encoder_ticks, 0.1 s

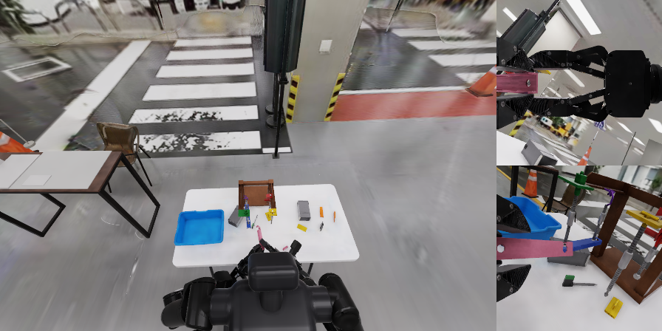R joints 30 -22 21 -135 -75 16 -28, 338 -16 196, 74 50 -45, -13 -55 -82, 39. L joints -3 40 -63 -90 -47 -14 55, 309 5 186, 67 -66 34, -13 -56 -82, 25. Camera -84 47 1376, 65 1 -76, -2 -100 -3
2391,1803,2289,509,1190,2230,1727,39,2015,2502,1336,1019,1508,1887,2677,25

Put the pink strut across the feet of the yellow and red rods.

2374,1810,2294,523,1191,2234,1724,40,2015,2502,1336,1019,1508,1887,2677,0
